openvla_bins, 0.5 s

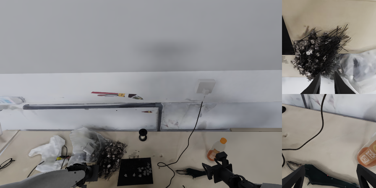R 367 367 741, -24 -9 97, 96 -19 22, 75. L -250 405 714, -2 47 88, -100 3 -4, 20. Base. Camera 926, -1 -75 -66

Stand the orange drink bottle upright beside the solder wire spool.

181 126 131 152 128 134 232 128 128 128 128 128 128 56 128 128 128
